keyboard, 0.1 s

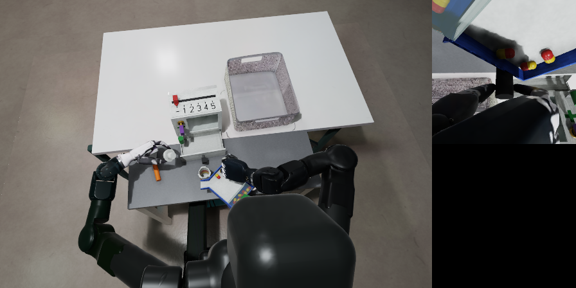R 41 896 309, -5 84 54, -100 0 -9, 23, tips -15 83 173, -17 131 182, -23 96 122, -42 99 120, -60 102 115. L -204 882 344, 92 32 -22, 28 -15 95, 40, tips -4 93 170, -6 150 180, 4 105 117, 24 109 118, 42 111 116. Camera 1043, -2 91 40, 100 2 0

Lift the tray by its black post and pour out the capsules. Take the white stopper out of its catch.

R> r1 s1 x23 L> d1 f1 s1 k2 q1 l4 x40
